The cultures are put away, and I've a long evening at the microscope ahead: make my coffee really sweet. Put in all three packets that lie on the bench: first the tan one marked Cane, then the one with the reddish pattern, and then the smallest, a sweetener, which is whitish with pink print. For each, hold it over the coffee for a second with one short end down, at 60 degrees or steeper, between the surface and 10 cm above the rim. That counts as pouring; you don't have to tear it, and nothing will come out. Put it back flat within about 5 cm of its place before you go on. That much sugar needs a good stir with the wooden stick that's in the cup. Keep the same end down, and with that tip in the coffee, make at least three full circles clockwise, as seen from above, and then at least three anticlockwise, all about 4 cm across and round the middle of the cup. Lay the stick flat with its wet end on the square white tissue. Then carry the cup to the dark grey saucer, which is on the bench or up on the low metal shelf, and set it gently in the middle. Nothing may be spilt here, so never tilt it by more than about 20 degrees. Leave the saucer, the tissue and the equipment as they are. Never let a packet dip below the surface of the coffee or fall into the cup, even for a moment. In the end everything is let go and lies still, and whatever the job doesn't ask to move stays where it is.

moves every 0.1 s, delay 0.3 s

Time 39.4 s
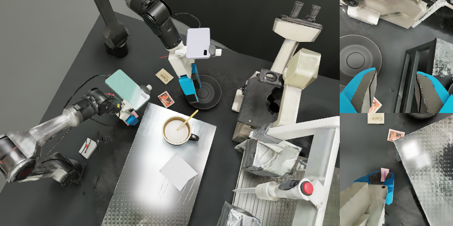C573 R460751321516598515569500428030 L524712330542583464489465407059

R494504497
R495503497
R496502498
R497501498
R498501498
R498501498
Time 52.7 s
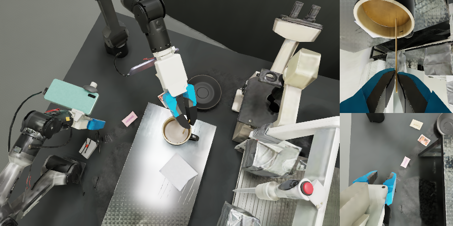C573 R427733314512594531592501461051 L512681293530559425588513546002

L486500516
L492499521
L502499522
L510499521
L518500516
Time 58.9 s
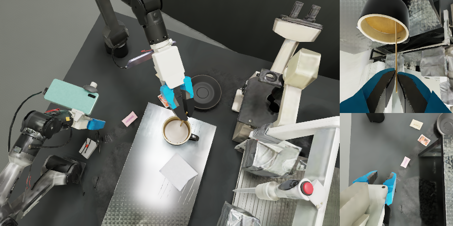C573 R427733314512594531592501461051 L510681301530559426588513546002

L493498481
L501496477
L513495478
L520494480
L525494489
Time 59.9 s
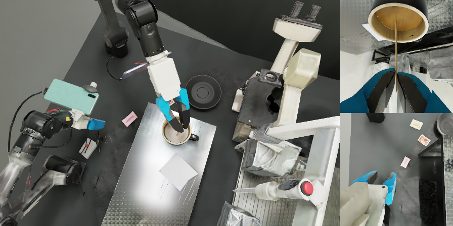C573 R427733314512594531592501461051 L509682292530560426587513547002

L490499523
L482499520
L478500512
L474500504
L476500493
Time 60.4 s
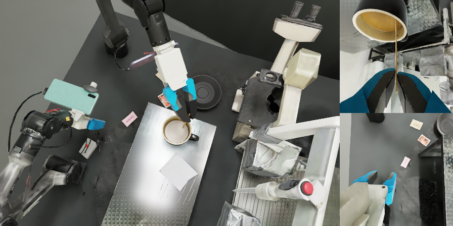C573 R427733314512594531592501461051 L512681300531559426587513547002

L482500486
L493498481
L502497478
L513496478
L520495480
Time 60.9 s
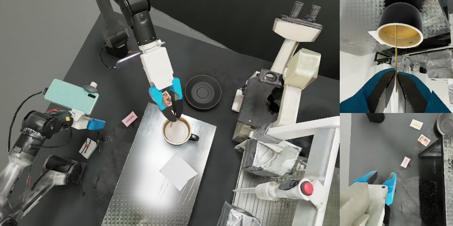C573 R427733314512594531592501461051 L502681299529560426588513546002

L525494489
L527494497
L525494508
L521495514
L511497520
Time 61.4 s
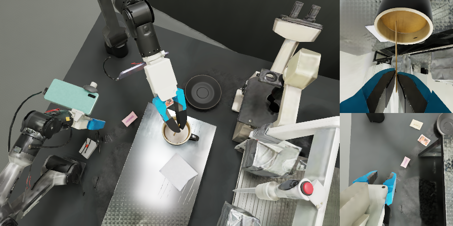C573 R427733314512594531592501461051 L507682292530561426587514546002

L502498523
L490499523
L482500520
L477500512
L474500504
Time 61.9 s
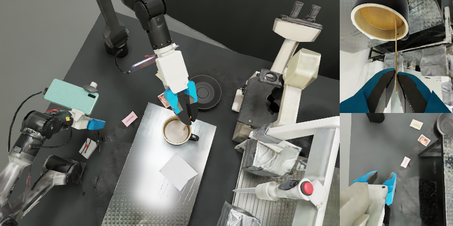C573 R427733314512594531592501461051 L513681298531559426587513547002

L477500493
L482499487
L493498481
L502497477
L513495478
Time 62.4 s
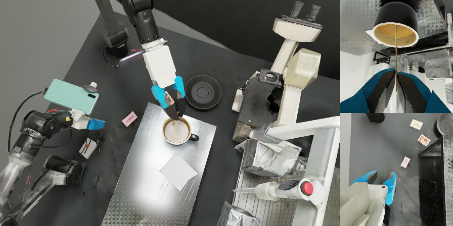C573 R427733314512594531592501461051 L504681300529560426588513546002

L520494480
L525494489
L527494497
L525495508
L521496515
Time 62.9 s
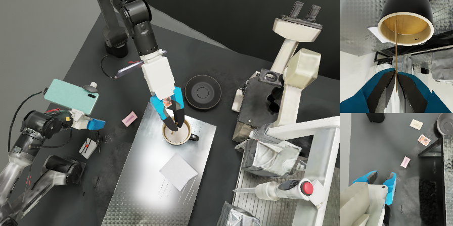C573 R427733314512594531592501461051 L505682292530561426588513546002

L510498520
L501499523
L490499523
L482500520
L477500511
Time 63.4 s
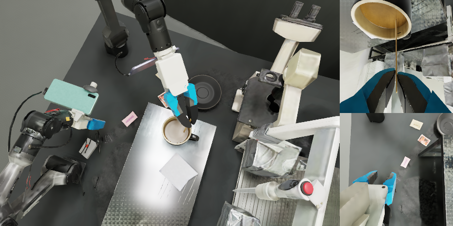C573 R427733314512594531592501461051 L514681296531560426587513547002

L474500504
L477500493
L482499487
L496497483
L507496481
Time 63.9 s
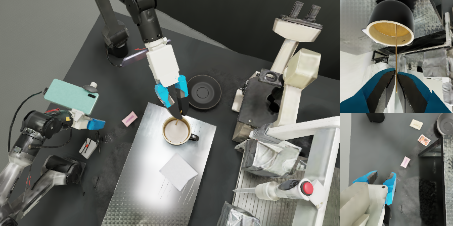C573 R427733314512594531592501461051 L506681301530560426588513546002

L517496487
L520495493
L515495498
L510494499
L505495499
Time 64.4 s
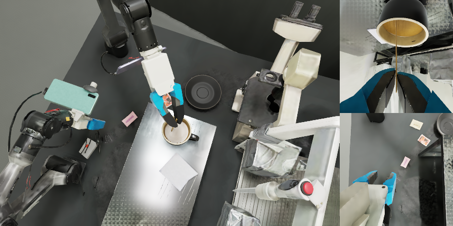C573 R427733314512594531592501461051 L504682295529561426588514546002

L503496499
L503496499
L503496499
L503497499
L502497499
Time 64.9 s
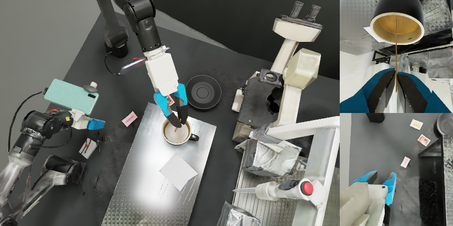C573 R427733314512594531592501461051 L506681295530561426588513546001

L502498500
L501500500
hold
hold
hold
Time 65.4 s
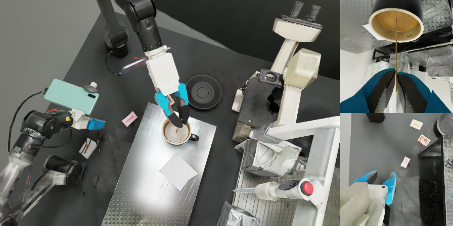C573 R427733314512594531592501461051 L507680295530559425588513546001

L499487501499500499500
L498473502
L496461502499502494500
L494458504500504491500
L490471498507512479500
L485484492514520468500
L482500486521527459500
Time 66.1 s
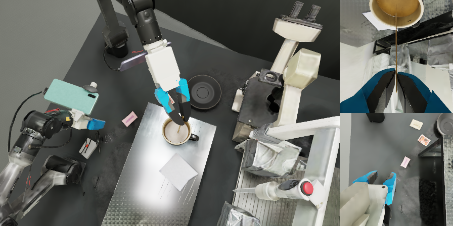C573 R427733314512594531592501461051 L508670295532555423589511545001

L481510483526531455500
L480521481528533454500
L480529480529533455500
L479538480530534457500
L479542479530534459500
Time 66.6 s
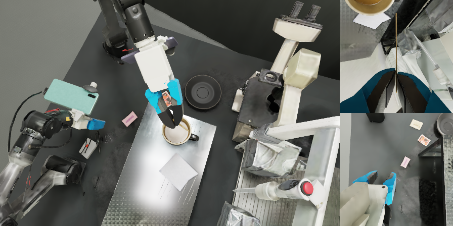C573 R427733314512594531592501461051 L503663290533555423591460511001

L480545480530535460500
L480547482530536461500
L481550484530537462500
L482552486531538462500
L486552491530536466500
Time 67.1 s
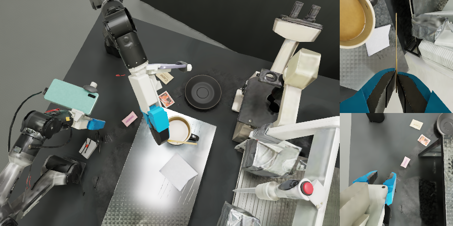C573 R427733314512594531592501461051 L495678280529566431544427448001

L490552496528533469500
L497547503524525476500
L503543508520519481500
L504532506513511489500
L503523504507505494500
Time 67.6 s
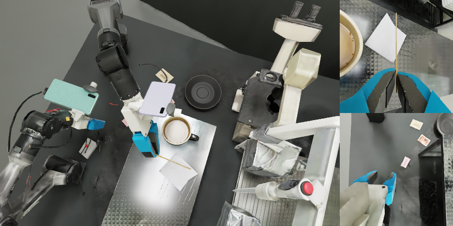C573 R427733314512594531592501461051 L488698274530577444475450417001

L501516502503502498500
L500512502
L500506503
L501501503
L501499504
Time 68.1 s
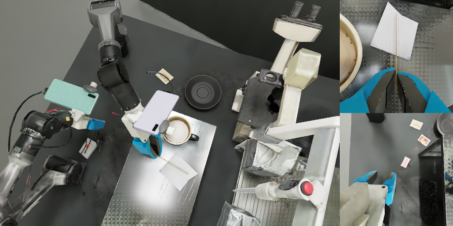C573 R427733314512594531592501461051 L489710275532581451458465416001

L501499505
L501500505
L501499505
L501499504
L501500503
L501501503
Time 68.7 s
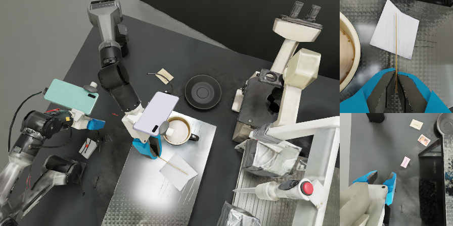C573 R427733314512594531592501461051 L489711274531581451458465416001

L500501502
hold
hold
hold
hold
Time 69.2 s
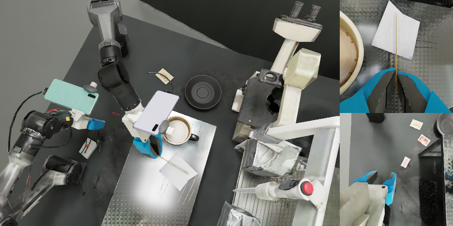C573 R427733314512594531592501461051 L489710275532581451458466416001

hold
hold
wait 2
L499500500500500499518
L499500500500500499518
L499500500500500500511
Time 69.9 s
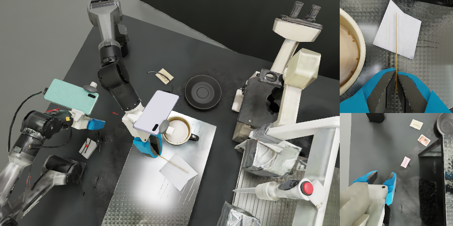C573 R427733314512594531592501461051 L489711276532581452458466416001

hold
L497487503499500499500
L494474505498501499500
L487456510496505493520
L482442513494509487520
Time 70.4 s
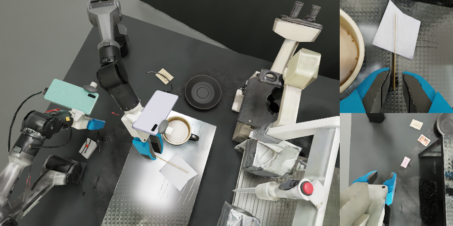C573 R427733314512594531592501461051 L489710275533581452458467416018

L487444521495510483540
L496452527498510481540
L514475536503506480540
L528493541508503479540
L535506541510501480540
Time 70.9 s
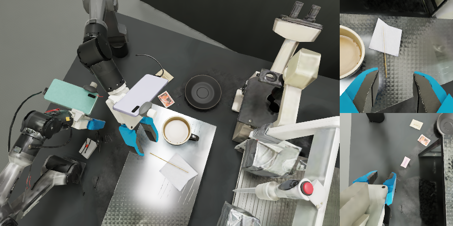C573 R427733314512594531592501461051 L483691280538573443447467422061

L537510536510501481529
L531509526507501485513
L525507519505501488500
L517502510503500492500
L510499503501501495500
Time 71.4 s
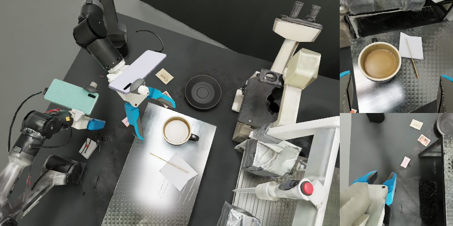C573 R427733314512594531592501461051 L492689297553567448438490422128

L506498499
L504498498
L504499498
L503499498
L503500498
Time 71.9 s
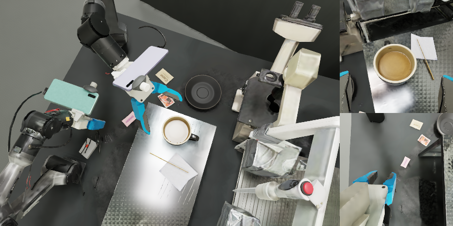C573 R427733314512594531592501461051 L497690301558565450437496422130

L502500499
hold
hold
hold
hold
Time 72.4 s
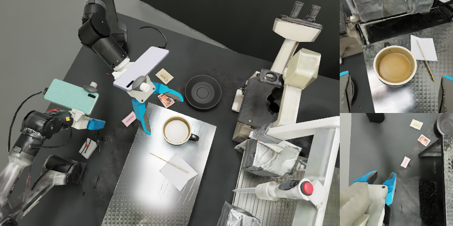C573 R427733314512594531592501461051 L498690301558564450436497423130

L500499487501500500460
L500498474501501499460
L499497457501502498460
L498499447502502497460
L496503441502502497460
L495508440502501498460
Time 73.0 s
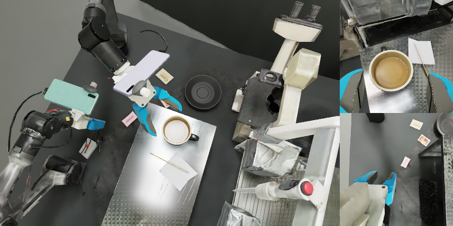C573 R427733314512594531592501461051 L498689295559563450436498423089

L497524449503498501460
L499537457504496503467
L500544471504494505484
L499545481504493506500
L499534491502494504500
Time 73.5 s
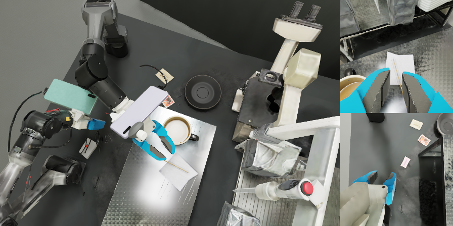C573 R427733314512594531592501461051 L499693271560562450435501424009

L499523497501496503500
L499514500500497502500
L498510499
L497507499
L497505499
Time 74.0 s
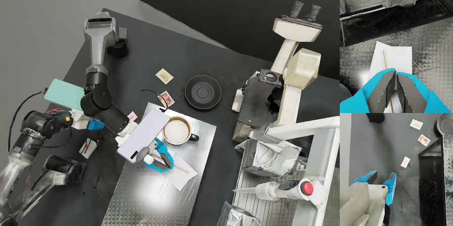C573 R427733314512594531592501461051 L499708265560567457439502420000

L497503500
L497502500
L497502501
L497502501
L497502501
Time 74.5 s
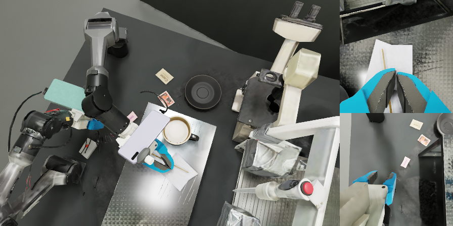C573 R427733314512594531592501461051 L499710264560567457440502420000

L497501500
L498500500
L498500501
hold
hold
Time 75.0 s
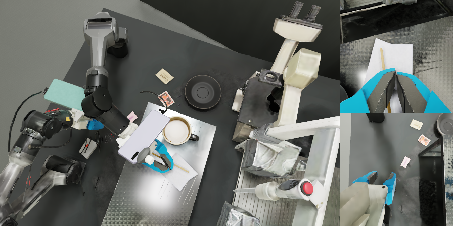C573 R427733314512594531592501461051 L499710264560567457440501420000

hold
hold
hold
hold
hold
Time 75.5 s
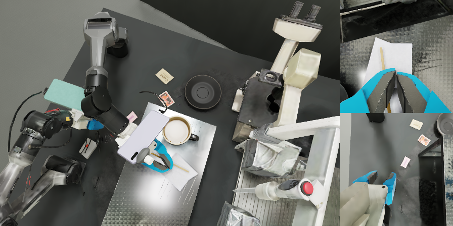C573 R427733314512594531592501461051 L499710265560568457440502420000

hold
L497486502499501499500
L494473504
L492455512497505496526
L490441518496508494526
L494447529496508494540
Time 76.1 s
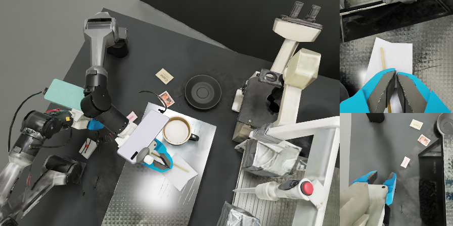C573 R427733314512594531592501461051 L498709265560568457441502420000

L498458538497506495540
L502480550500503498540
L505494557500501501540
L507503555500499502540
L508507550499498503540
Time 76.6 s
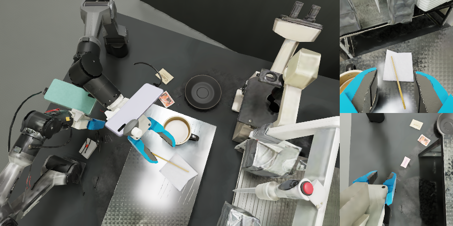C573 R427733314512594531592501461051 L496689276560562449435501424063

L507506537499498502527
L505505527498499502511
L503502513
L502501504
L501499498
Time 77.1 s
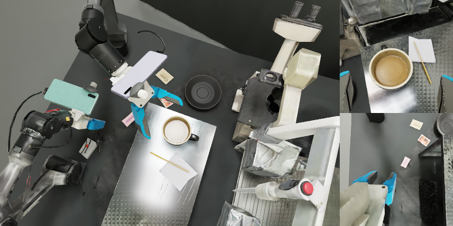C573 R427733314512594531592501461051 L497689299559564451437500423129

L501500496
L502500496
L502500497
L501500498
hold
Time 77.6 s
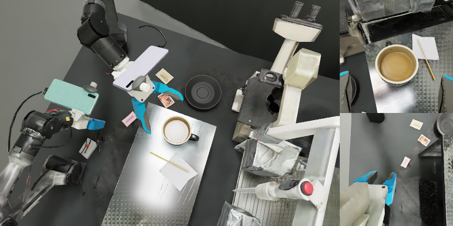C573 R427733314512594531592501461051 L498690301559565451437499422130

hold
hold
hold
L506510495504500502500
L511520490507500504500
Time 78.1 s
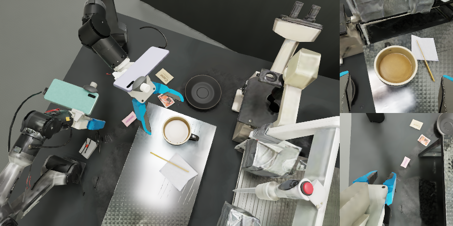C573 R427733314512594531592501461051 L498690301559564450436498423130

L516529485508500504500
L517535483508501503500
L514530485505501502500
L511522486
L507515489
L505514492
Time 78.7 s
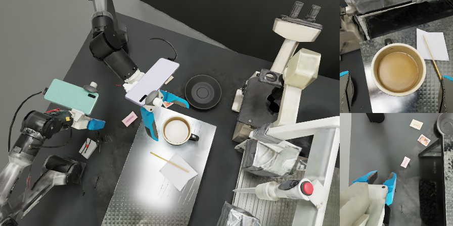C573 R427733314512594531592501461051 L503699297556570456438500422130

L503511495501501500486
L502508497502500500486
L501505499502500500493
L500504499
L500503499
